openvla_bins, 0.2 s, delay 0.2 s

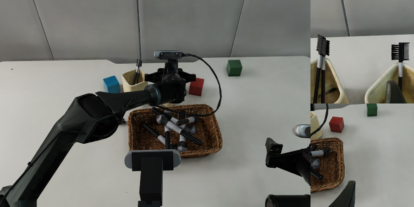R 310 93 645, 2 -31 95, 100 7 0, 101. L 45 -106 1001, -4 -32 95, 100 1 5, 32. Camera 834, 0 -66 -75

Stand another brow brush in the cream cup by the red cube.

128 128 128 128 128 128 254 115 137 127 112 133 152 48
